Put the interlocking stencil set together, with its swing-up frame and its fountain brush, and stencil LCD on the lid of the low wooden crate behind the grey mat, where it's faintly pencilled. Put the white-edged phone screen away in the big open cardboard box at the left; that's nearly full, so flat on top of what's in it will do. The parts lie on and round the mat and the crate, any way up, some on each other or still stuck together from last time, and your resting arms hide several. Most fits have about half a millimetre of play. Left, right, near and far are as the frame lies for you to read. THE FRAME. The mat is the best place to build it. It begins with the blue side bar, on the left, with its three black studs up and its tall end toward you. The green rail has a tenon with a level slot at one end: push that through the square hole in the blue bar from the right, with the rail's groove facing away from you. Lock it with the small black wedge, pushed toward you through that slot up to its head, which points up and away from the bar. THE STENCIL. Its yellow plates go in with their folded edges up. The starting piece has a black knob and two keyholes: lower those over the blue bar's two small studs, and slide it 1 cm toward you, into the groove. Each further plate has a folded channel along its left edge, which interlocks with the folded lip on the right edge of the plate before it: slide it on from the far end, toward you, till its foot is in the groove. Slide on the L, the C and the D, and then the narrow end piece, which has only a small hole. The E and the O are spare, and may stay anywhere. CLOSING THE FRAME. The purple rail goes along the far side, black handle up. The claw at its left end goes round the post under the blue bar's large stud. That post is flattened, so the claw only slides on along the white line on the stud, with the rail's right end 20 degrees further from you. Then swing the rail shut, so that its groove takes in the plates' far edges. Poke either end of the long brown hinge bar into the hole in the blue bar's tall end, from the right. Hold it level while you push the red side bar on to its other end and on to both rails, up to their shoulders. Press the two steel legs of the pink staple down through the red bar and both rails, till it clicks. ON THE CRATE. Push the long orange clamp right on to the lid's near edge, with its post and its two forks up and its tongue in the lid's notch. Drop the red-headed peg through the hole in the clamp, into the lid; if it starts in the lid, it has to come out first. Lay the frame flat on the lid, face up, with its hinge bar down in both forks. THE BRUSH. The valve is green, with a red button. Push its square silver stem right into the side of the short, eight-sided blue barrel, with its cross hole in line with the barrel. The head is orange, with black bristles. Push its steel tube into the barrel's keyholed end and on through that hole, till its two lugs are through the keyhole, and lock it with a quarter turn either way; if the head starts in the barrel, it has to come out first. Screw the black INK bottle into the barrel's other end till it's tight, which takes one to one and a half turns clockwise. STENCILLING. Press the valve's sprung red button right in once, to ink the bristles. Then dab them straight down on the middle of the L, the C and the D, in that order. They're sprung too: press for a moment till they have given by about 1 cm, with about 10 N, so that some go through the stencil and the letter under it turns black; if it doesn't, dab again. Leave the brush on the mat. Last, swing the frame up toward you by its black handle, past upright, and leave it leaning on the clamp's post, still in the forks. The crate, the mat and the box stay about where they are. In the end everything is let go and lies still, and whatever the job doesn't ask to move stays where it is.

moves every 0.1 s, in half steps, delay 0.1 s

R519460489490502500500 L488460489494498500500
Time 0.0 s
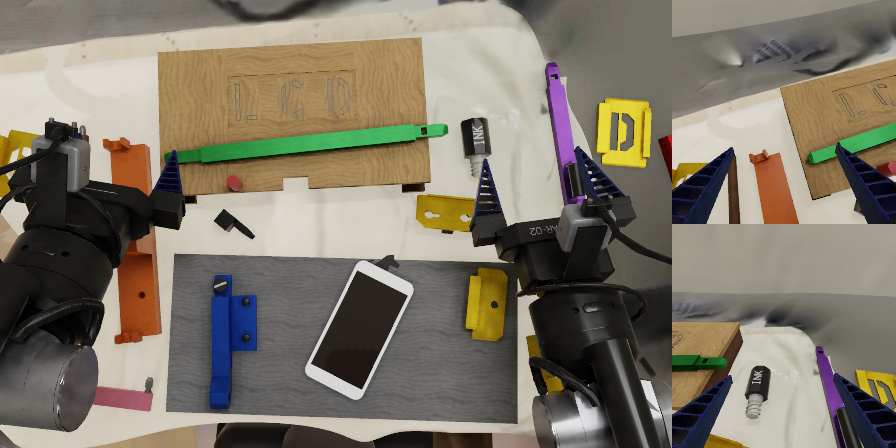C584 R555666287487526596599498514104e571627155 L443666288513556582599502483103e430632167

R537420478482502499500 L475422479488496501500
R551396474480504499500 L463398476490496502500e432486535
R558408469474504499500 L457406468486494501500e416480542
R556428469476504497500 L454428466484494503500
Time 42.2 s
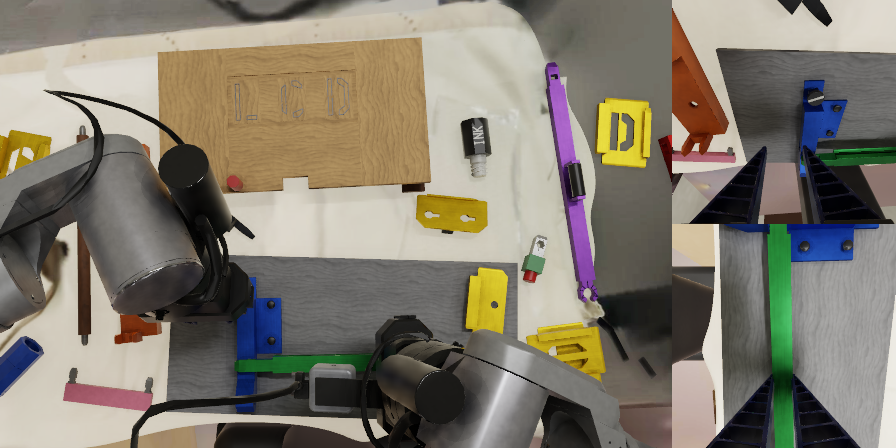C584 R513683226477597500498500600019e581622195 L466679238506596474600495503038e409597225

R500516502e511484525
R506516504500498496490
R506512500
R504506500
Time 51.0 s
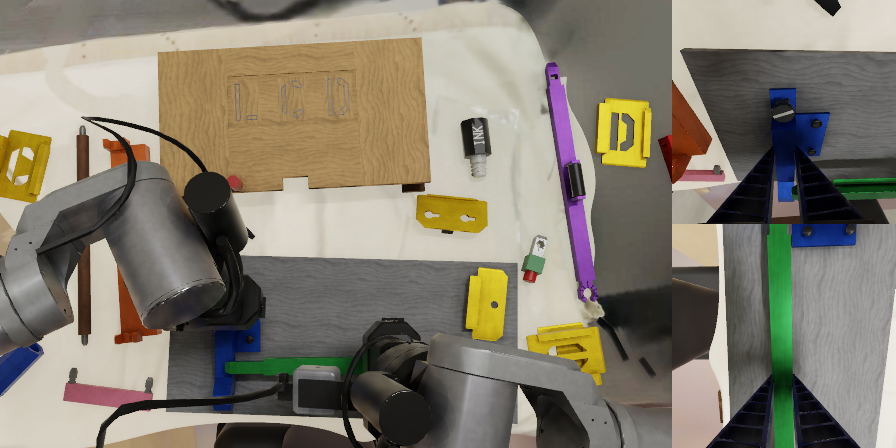C584 R510681225479598499499501600019e583615207 L467688235505597474600495502021e412601224

R508502504 L486504503500502500490
R506510504 L488502503
R504516502 L494502502
R504518500 L496502502
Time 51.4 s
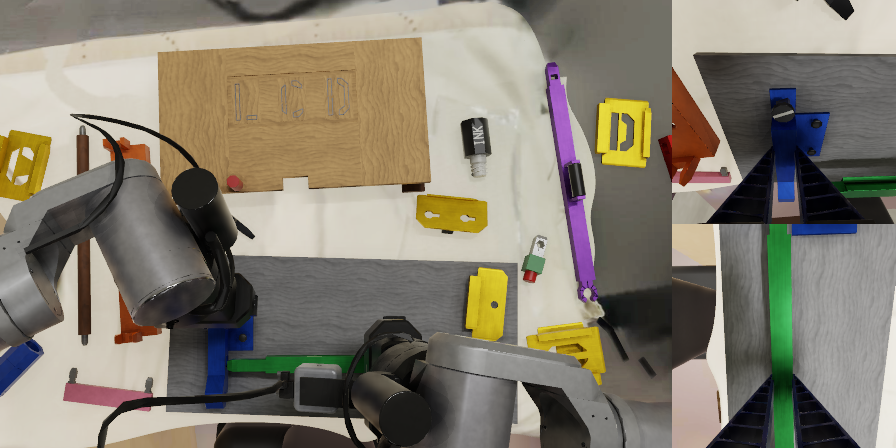C584 R511682226479598499499501600019e584613209 L466688236505597474600495501021e411601223

R502516498 L496502502
R504516500 L496502502
R502516500e506492506 L496502502
R504514500e506492506 L496502502
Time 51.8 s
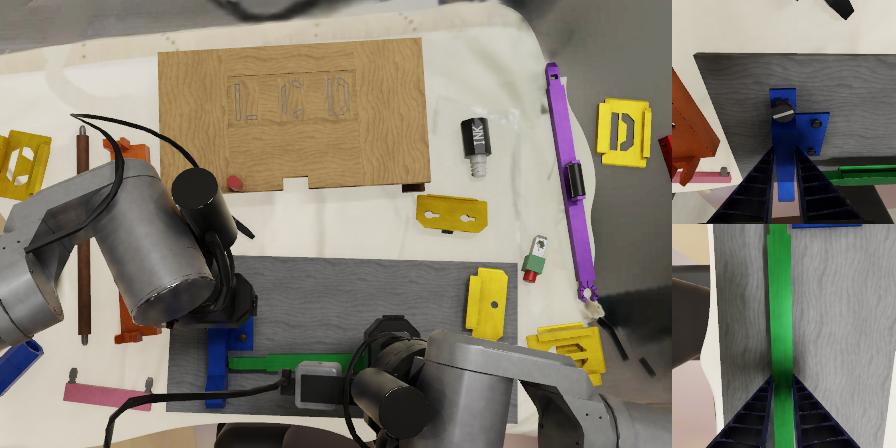C584 R511685226479598499499501600019e584614208 L466688236505597474600495501021e411601223

R506508502 L496502502
R504502502 L496502502
R504502500 L496502502
R504502500 L496502502
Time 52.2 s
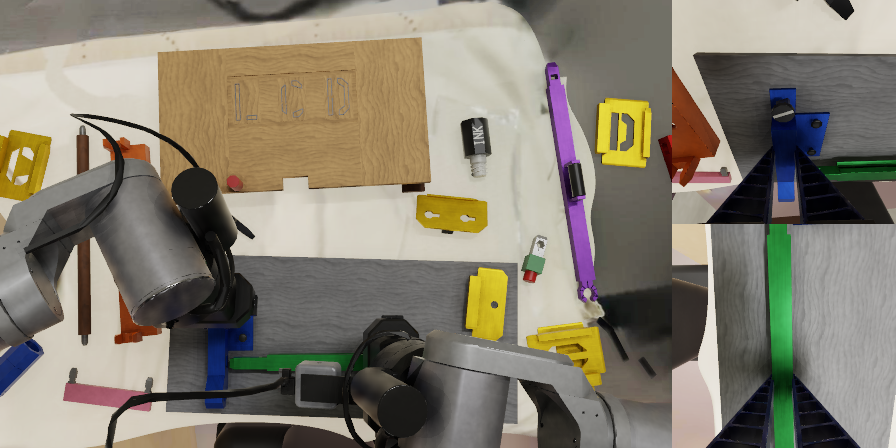C584 R511686226479598499499501600019e584613208 L466688236505597474600495501021e411601223

L496502502
L496500502
L496502502
L496502502
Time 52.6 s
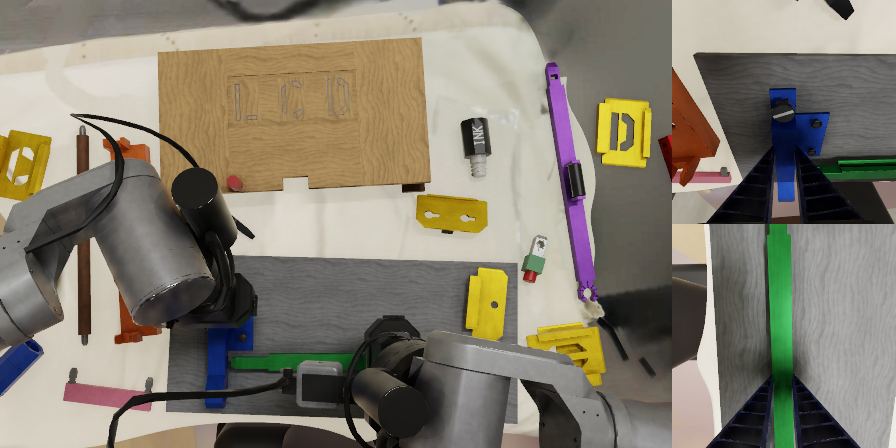C584 R511686226479598499499501600019e584613209 L466688236505597474600495501021e411601223

R496504500 L496502502
R492508500502500496490 L496502502
R492506500 L496500502
R492502498 L496500502
R490502502 L496502502
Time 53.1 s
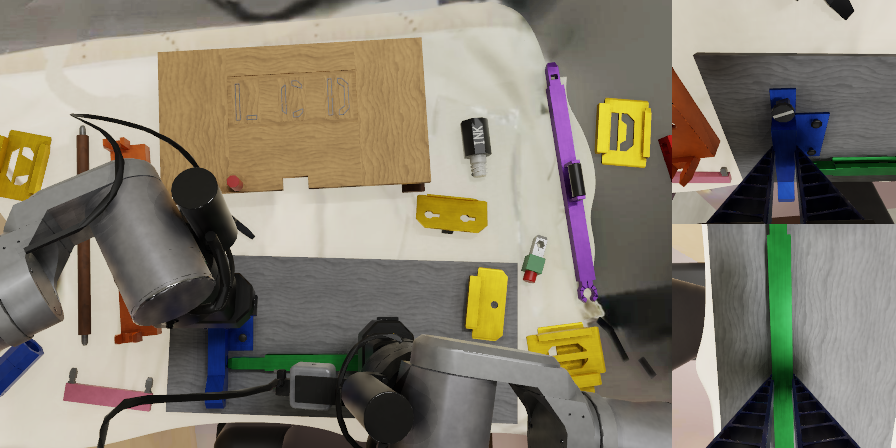C584 R510687225481598500499500600019e582614209 L466688236505597474600495501021e411601223

R488502501 L496502502
R490502502 L496502502
R488502499 L496502502
R488500499 L496502502
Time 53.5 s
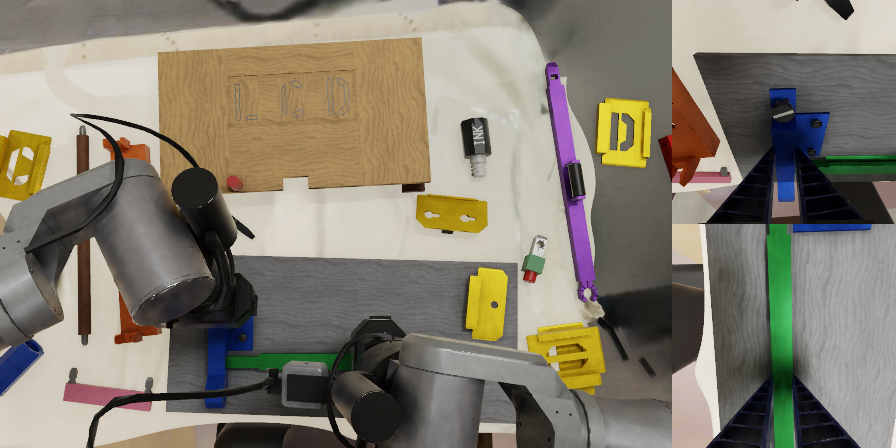C584 R508688226481598500499500600019e580615210 L466688236505597474600495501021e411601223

R488500501500500500507 L496500502
R486502501 L496500502
R488502499 L496502502
R490500500 L496502502
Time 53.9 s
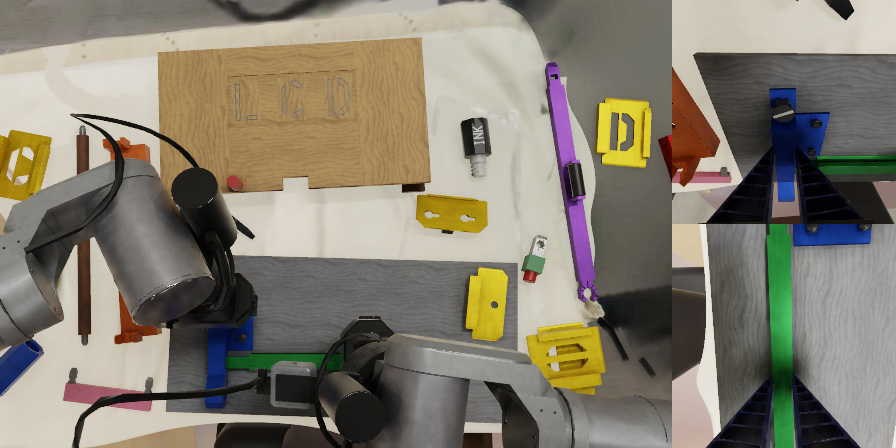C584 R505688225481598500499500600019e577615211 L466688236505597474600495501021e411601223

R488500499e491496512 L496502502
R488500501e491494512 L496502502
R488502501 L496500502
R486502499 L496500502
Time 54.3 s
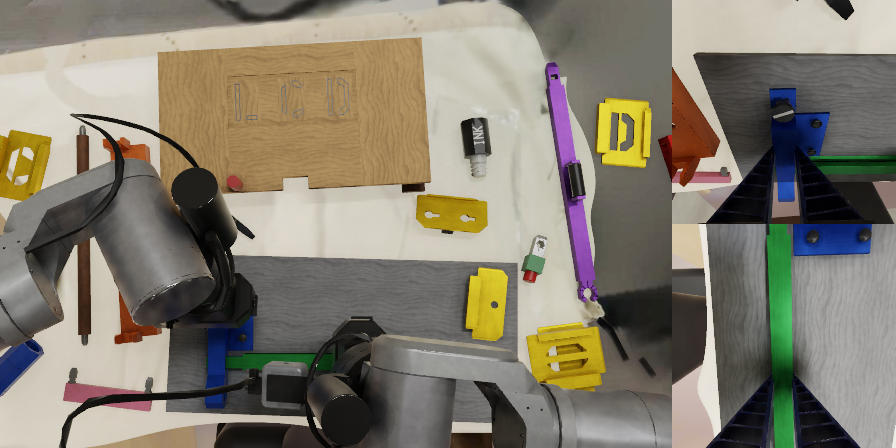C584 R503688225481598500499500600019e575615212 L466688236505597474600495501021e411601223

R488500499 L496502502
R488500501 L496502502
R486502501 L496500502
R488502499 L496502502
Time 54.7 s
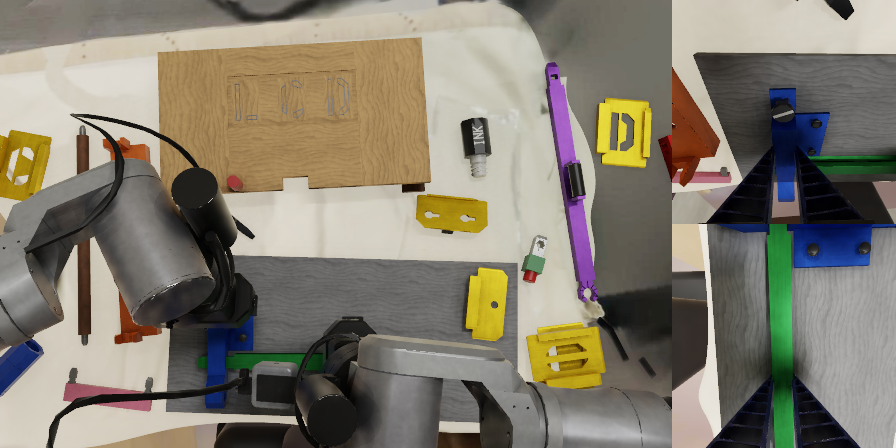C584 R500688225481598500499500600019e573616213 L466688236505596474600495501021e411601223

R490500500 L496502502
R488500501 L496500502
R488502501 L496502502
R494502500 L496502502
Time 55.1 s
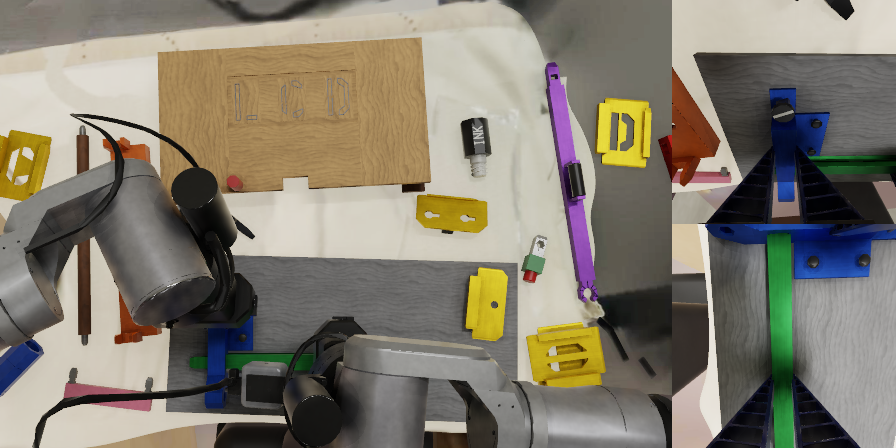C584 R498688225481598500499500600019e571616213 L465688236505597474600495501021e411601223

R494498500e502494506
R494498500e504494506
R496500500
R496500500
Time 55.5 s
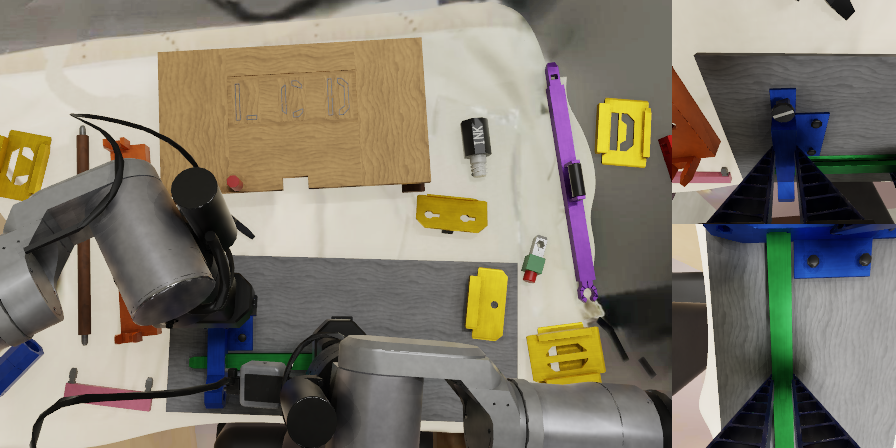C584 R498689225482598500500500600019e570616214 L465688236505597474600495501021e410601223

R496498500
R496498500
R496500500
R496500500
R496498500 L496500502502500500514
R496498500 L496500502502500500514
L498500500500500500511
hold
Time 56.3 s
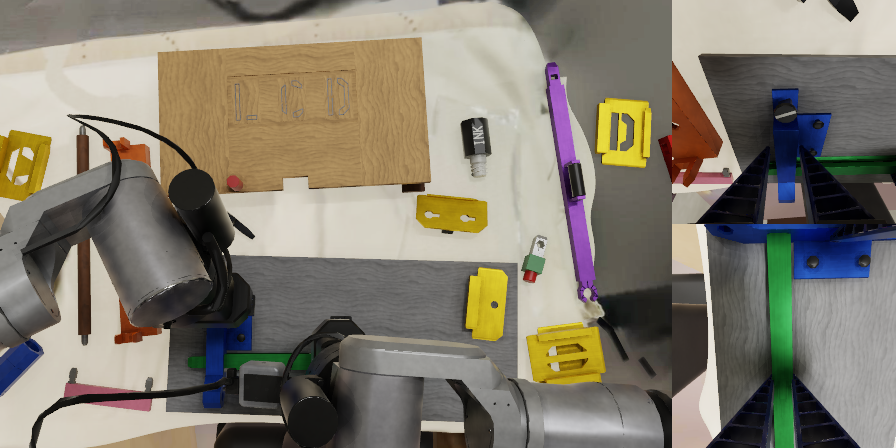C584 R498689225481598500500500600019e571616214 L465688236505597475600495501032e410600223

hold
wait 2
L500468508
L497434518
L498444550514492497509
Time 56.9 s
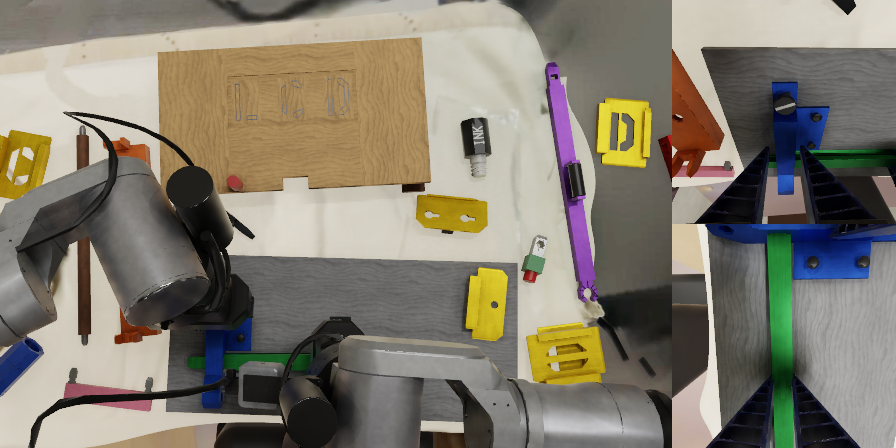C584 R498688225481598500499500600019e570616214 L465684236505596474600495501033e409599224

L499470566526484493509
L499488566528480491505
L499494564528480491500
L497496558526482491500
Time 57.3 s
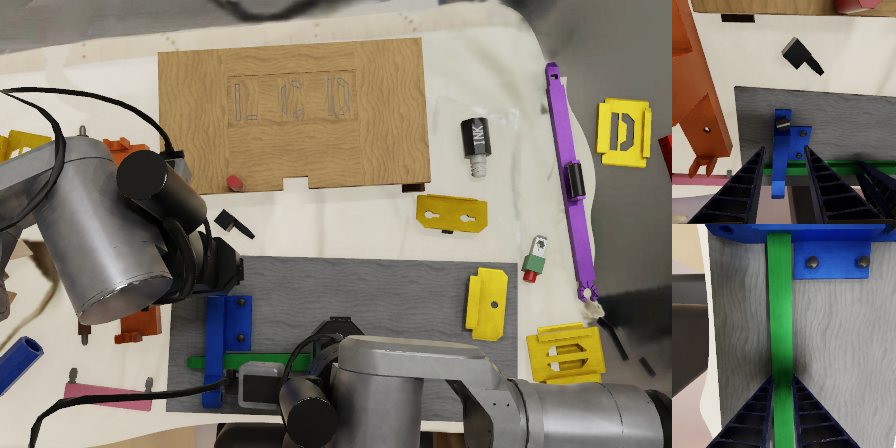C584 R498688225481598500499500600019e570616214 L464678249512599492599489511041e404595223

L498496548520486491500
L498496538516488493500
L499498522510492496500e493510486
L499498516508494496500e495512486
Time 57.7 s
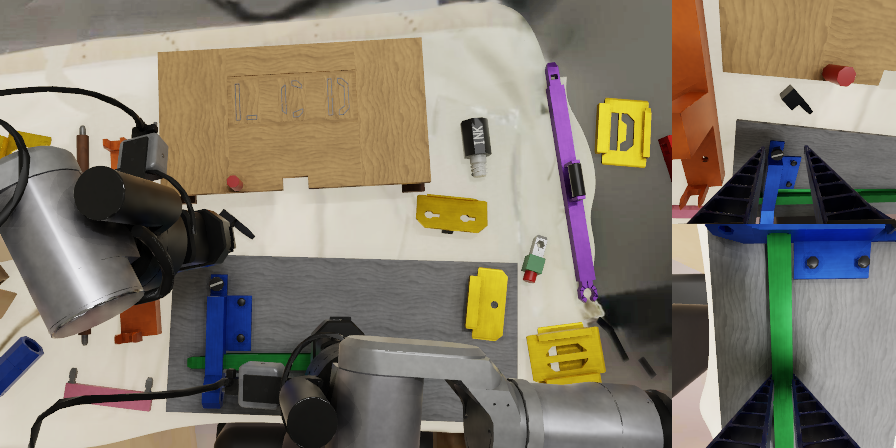C584 R498688225481598500499500600019e570616214 L464677259517598508597482519041e400594220

L501500518508494494500
L499498520508494494500
L497498518508494496500
L499498516506494498500
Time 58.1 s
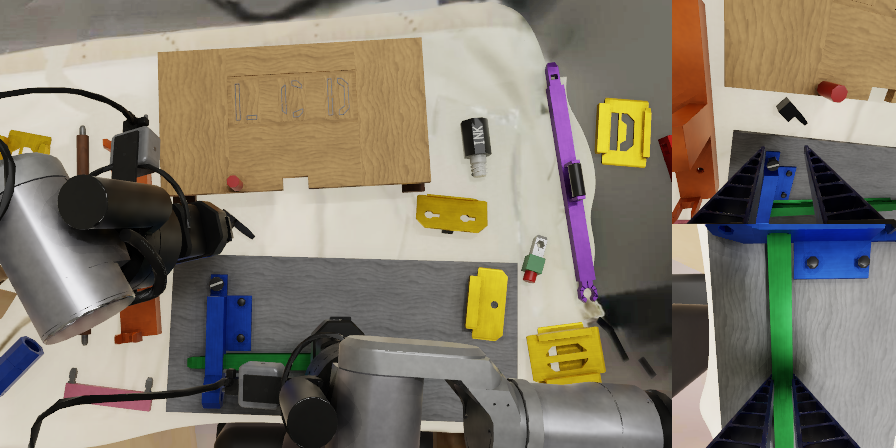C584 R498688225481598500499500600019e570616214 L464677262520597514595478521041e399596217

L499500514506494498500
L499500518508496496500
L499500512506496496500
L498498506492458492500
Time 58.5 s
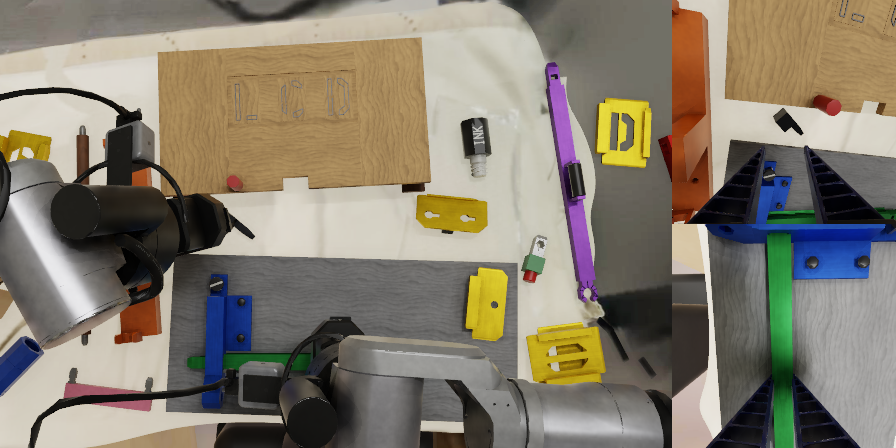C584 R498688225481598500499500600019e570616214 L464677266521596520594475523041e398597216

L500498502483420483500
L500500502481408481500
L498502500481408481500
L500500498481410479500e510544466
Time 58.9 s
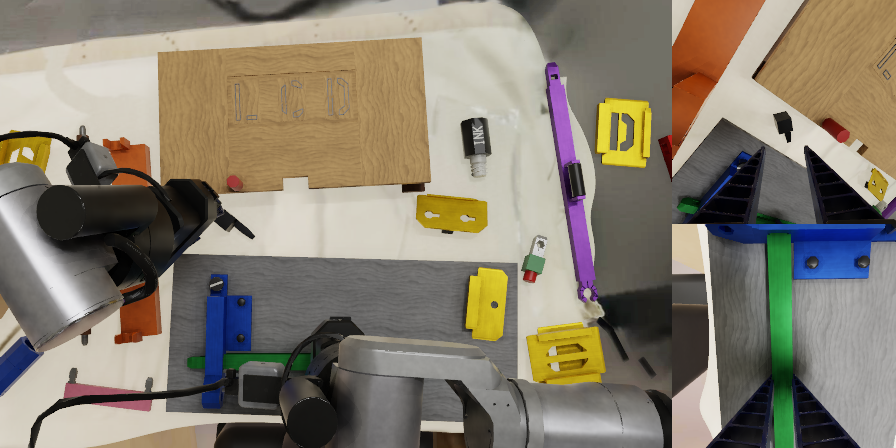C584 R498688225481598500499500600019e570616214 L464677266521596520562471573041e398601213

L498500498479410481500e514548463
L500502498479408479500
L500500502481408481500
L498500498479408481500
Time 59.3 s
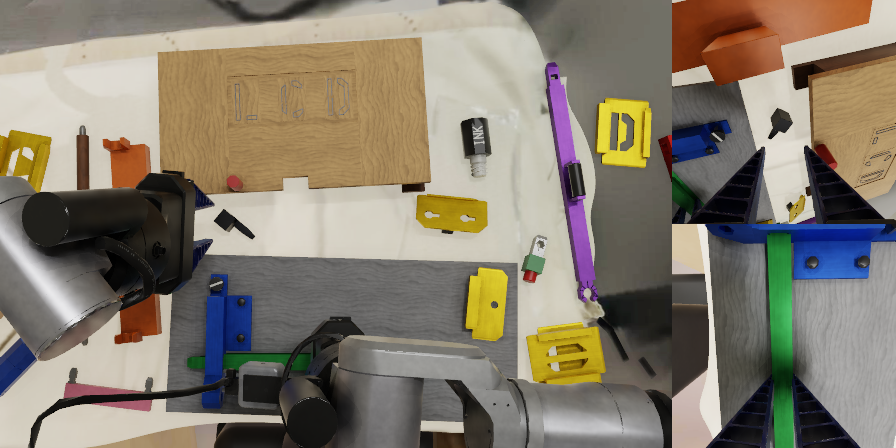C584 R498688225481598500499500600019e570616214 L464677266521596520497480598041e401609206

L500498500481410481500
L498500500481408481500e538548464
L502500498481408479500e546550464
L502502498489448487500
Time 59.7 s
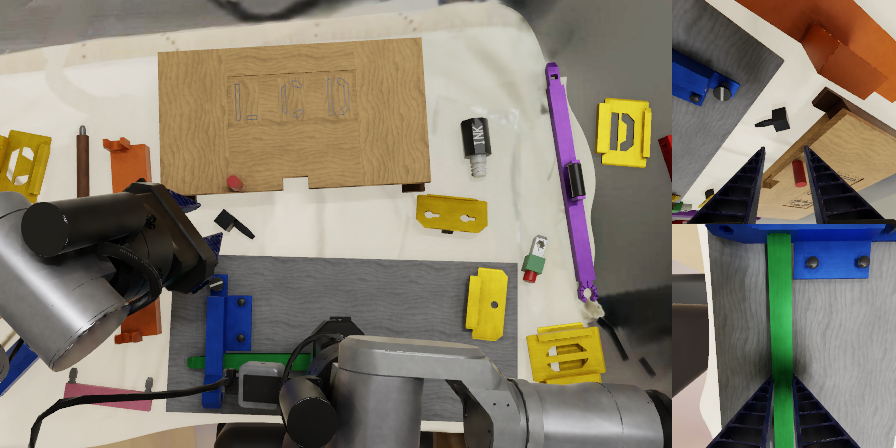C584 R498688225481598500499500600019e570616214 L464677266521596520426502567041e406617200

L498500500498490498500
L496500502
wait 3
L502520504
L508534506
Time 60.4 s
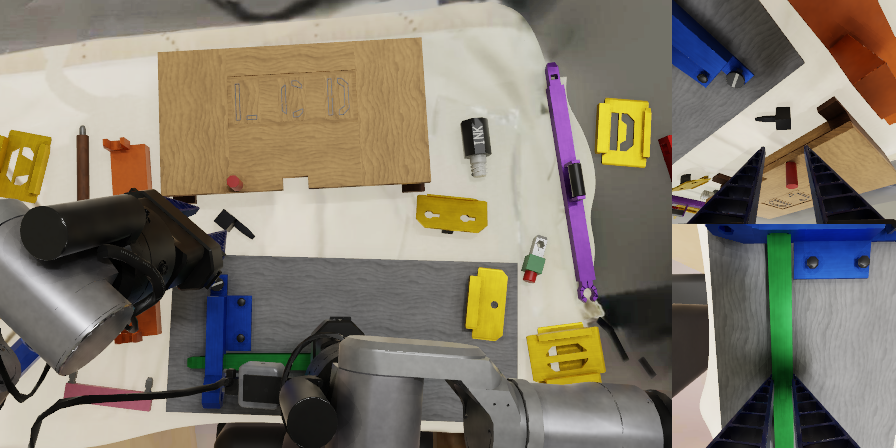C584 R498688225481598500499500600019e570616214 L464677267521596521423503564041e409620198

L510534500
L508528502
L506524504
L506522502
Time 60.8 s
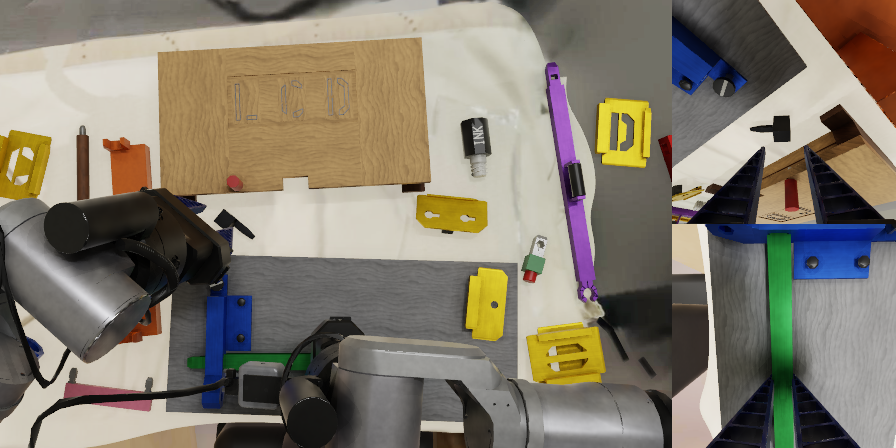C584 R498688225481598500499500600019e570616214 L465683268521596520423503564041e411621198

L506516502
L506514502
L506514502
L504508502
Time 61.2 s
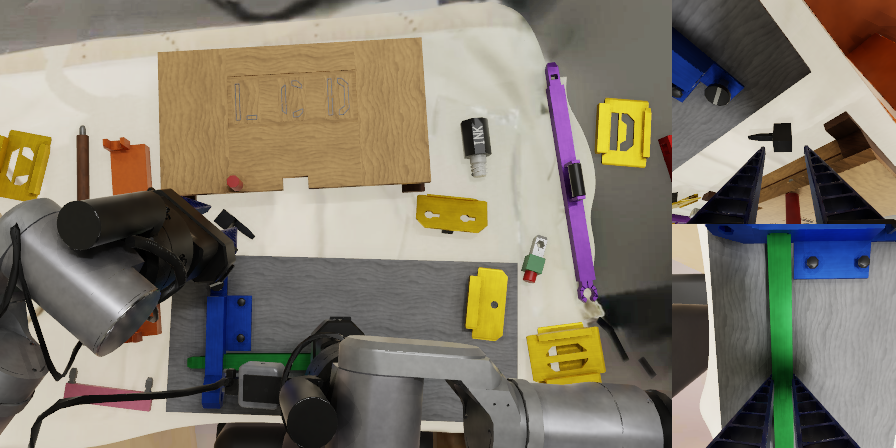C584 R498688225481598500499500600019e570616214 L466687268521596520423503564041e412622198

L504508502
L506510504
L506506502498500500460
L504500502500500500460
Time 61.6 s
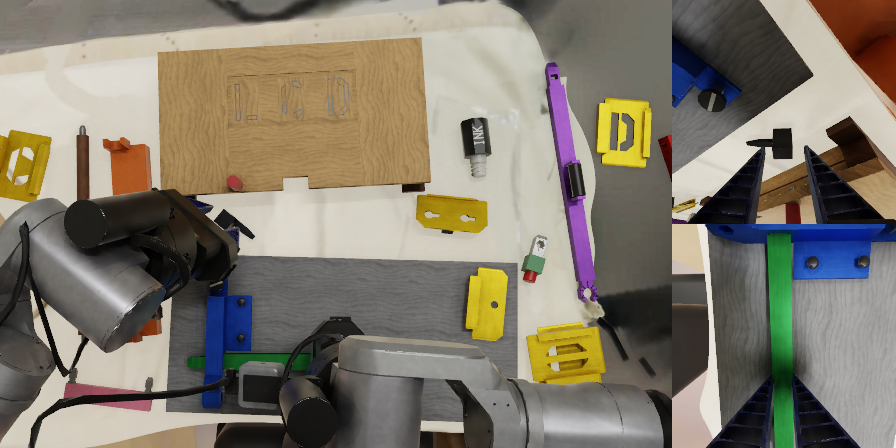C584 R498688225481598500499500600019e570616214 L466689268521596520423503564027e413622198

L502498502500500500474
L502500500500500500482
L502500500500500500482
L504500500500500500482
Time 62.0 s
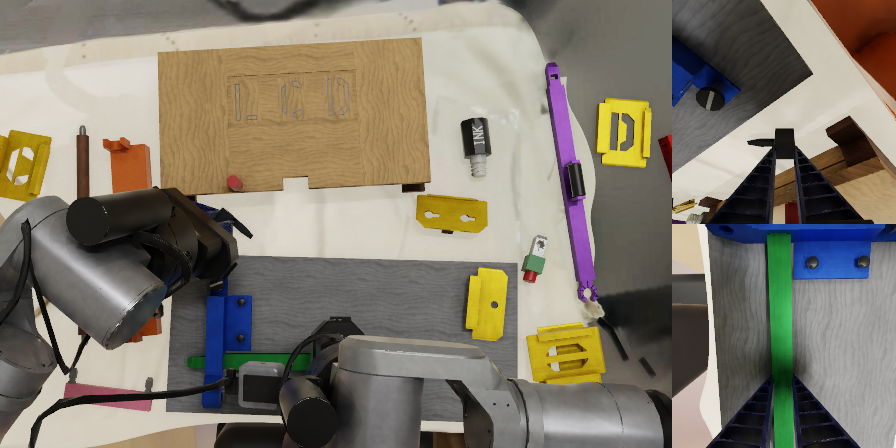C584 R498688225481598500499500600019e570616214 L467689269521596520423503564019e413622199

hold
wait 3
L500468500
L500438500
L495432488502516500490
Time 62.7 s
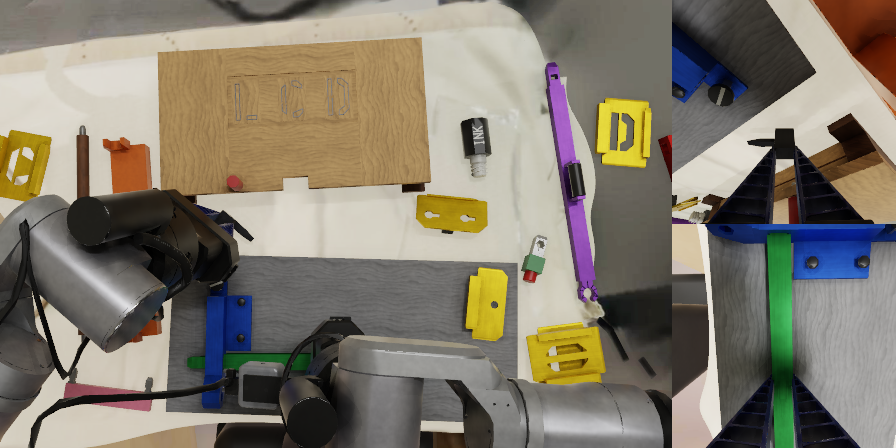C584 R498688225481598500499500600019e570616214 L467683268520596519423504564019e411621199

L490446467502532500490
L484466457500534502490
L486480453500534502490
L486492453500536500490
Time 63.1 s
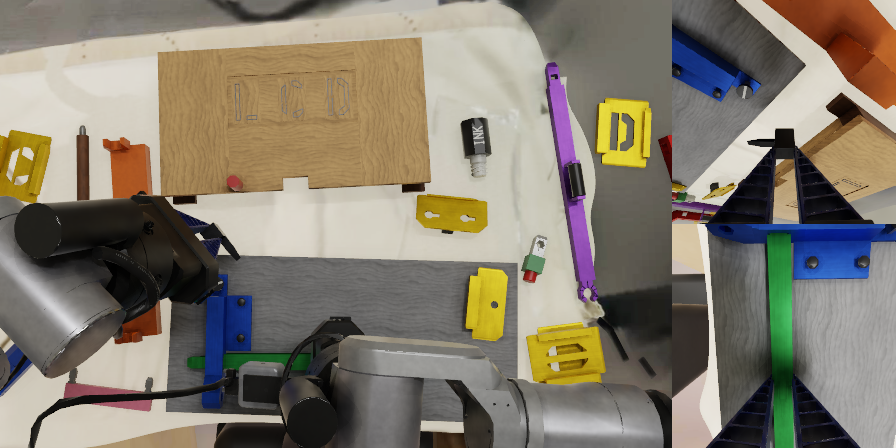C584 R498688225481598500499500600019e570616214 L465675261523596515438503578019e406617199

L484498453500536500490
L484500455502534500490
L486500453502534498490
L486504451500534498490
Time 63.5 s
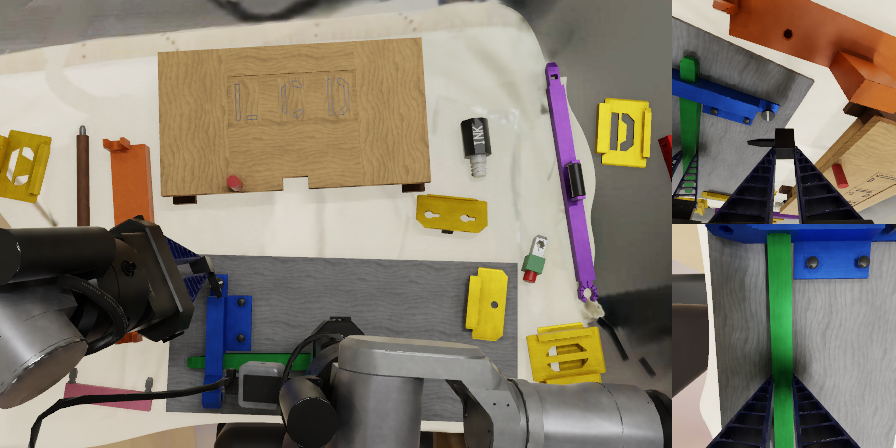C584 R498688225481598500499500600019e570616214 L462675252526596509461502592019e399614195

L484508453500536498490e481494473
L486514455502534498490e483496471
L488518459500528498490
L491514470500520498490
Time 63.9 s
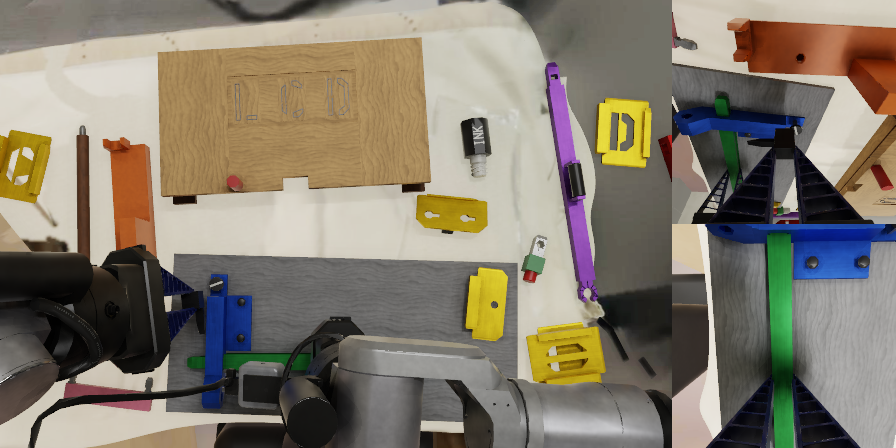C584 R498688225481598500499500600019e570616214 L459677242529596502489501599019e395612190

L495518484500510498490
L496522490
L498520492498502500490
L500518494
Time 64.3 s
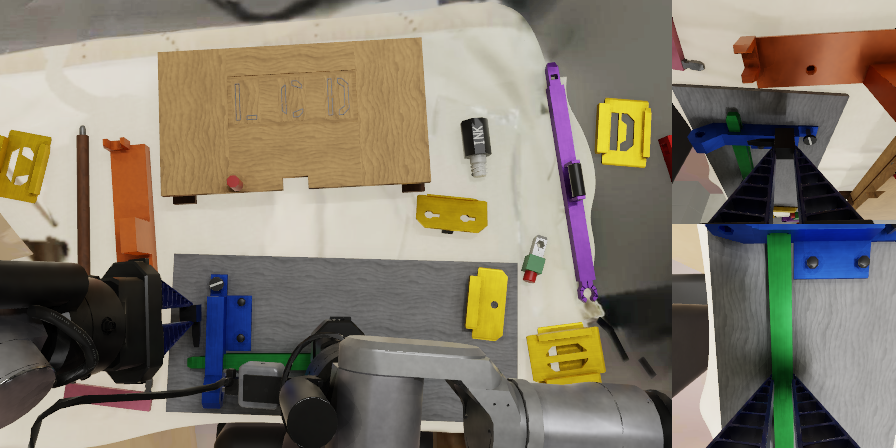C584 R498688225481598500499500600019e570616214 L458680240530595501493501600019e394612188

L500516496500502500490
L498514496500502498490
L498516494500502498490
L500514494
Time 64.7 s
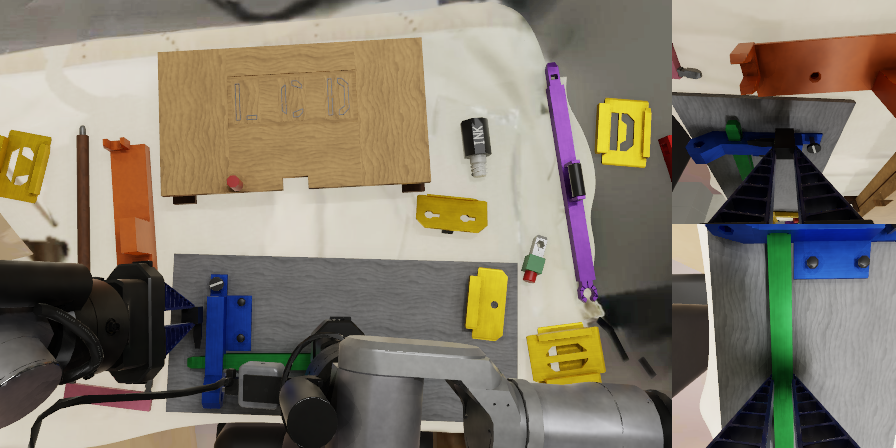C584 R498688225481598500499500600019e570616214 L458683239530595500495501600019e394612187

L500508496
hold
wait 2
L504506496500502500490
L506510496
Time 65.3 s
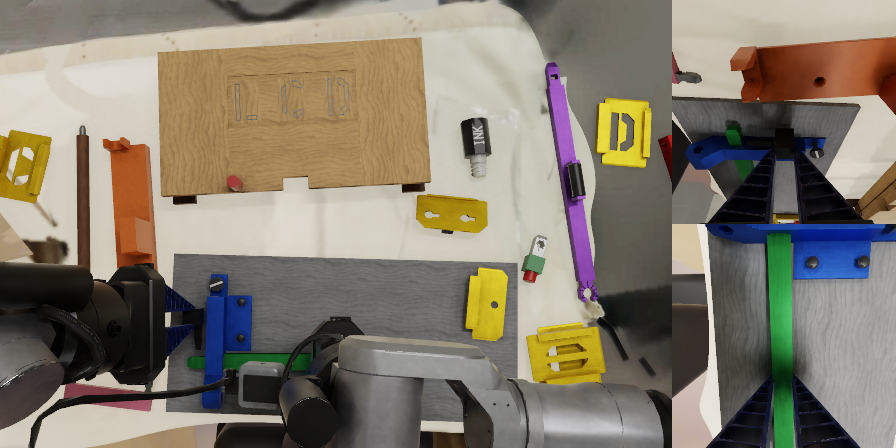C584 R498688225481598500499500600019e570616214 L458685239531595500496501600019e394613187

L506510494
L504506492
L503504486
L505502488
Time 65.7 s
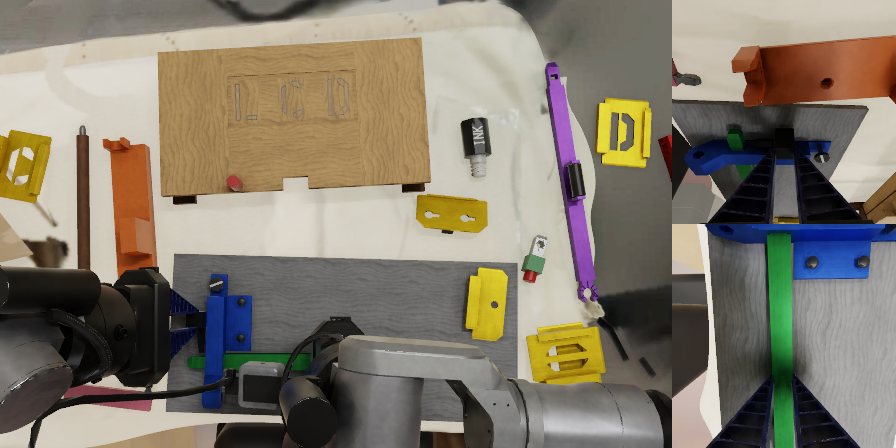C584 R498688225481598500499500600019e570616214 L459686237530595500496501600019e395613186

L503500488
L501500486
L501500488
L501500488
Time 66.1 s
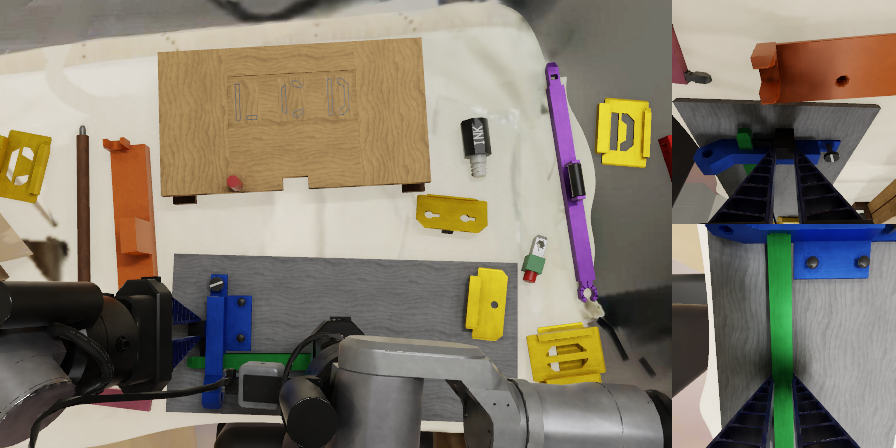C584 R498688225481598500499500600019e570616214 L460686235531595500496501600019e394614184

L499500486
L499500486
L501500486
L501500486
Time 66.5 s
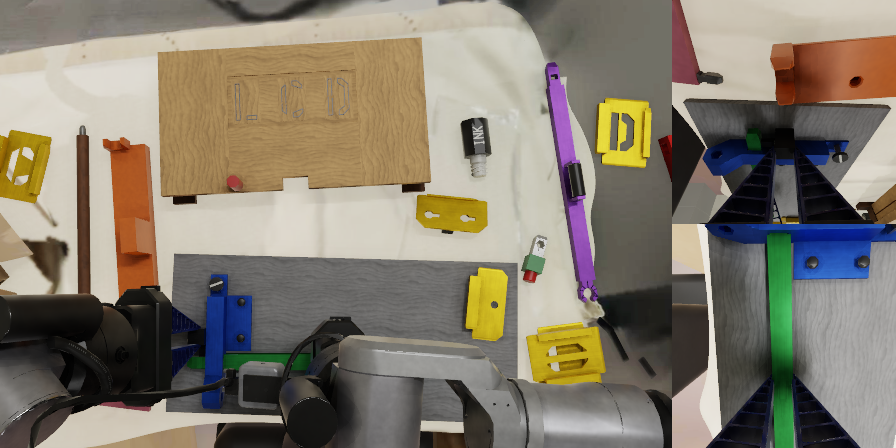C584 R498688225481598500499500600019e570616214 L459686232531595500496501600019e394613182

L501500486
L499500488
L499500486
L501500486
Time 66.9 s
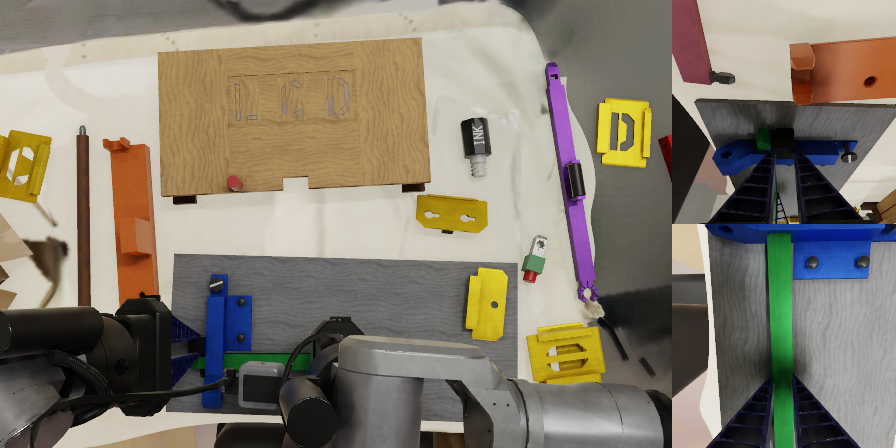C584 R498688225481598500499500600019e570616214 L460687230531595500496501600019e393613180

L500500492
hold
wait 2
L500500498500502500514
L500500498500502500507
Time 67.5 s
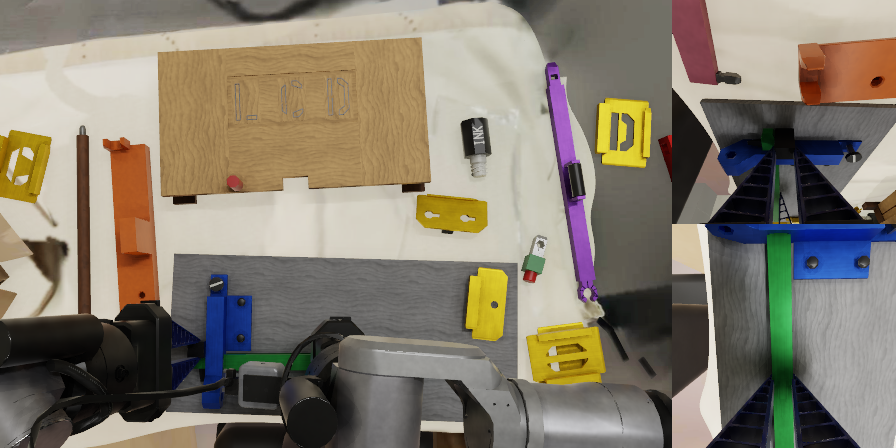C584 R498688225481598500499500600019e570616214 L459687229531595500496501600021e393613179

hold
hold
hold
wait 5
R500500500500500502514 L490470502
